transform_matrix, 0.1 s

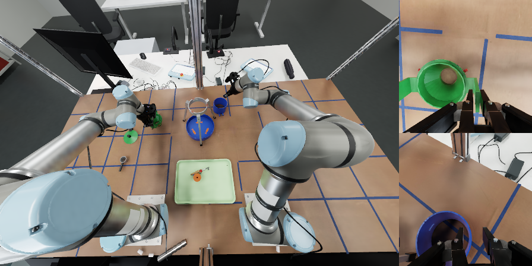R 804 -205 127, 40 31 -86, 61 -79 0, 32. L 576 355 126, 1 1 -100, -100 -10 -1, 13. Camera 182 -19 813, 41 4 -91, -2 -100 -5
right matrix: 0.686 0.610 0.398 0.804 0.526 -0.792 0.308 -0.205 0.503 -0.002 -0.864 0.127; gripper: 0.032
left matrix: 0.096 -0.995 0.006 0.576 -0.995 -0.096 0.005 0.355 -0.005 -0.006 -1.000 0.126; gripper: 0.013

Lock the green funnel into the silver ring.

right matrix: 0.685 0.610 0.398 0.804 0.526 -0.792 0.308 -0.205 0.503 -0.002 -0.864 0.127
left matrix: 0.096 -0.995 0.003 0.576 -0.995 -0.096 0.005 0.354 -0.004 -0.003 -1.000 0.123; gripper: 0.000
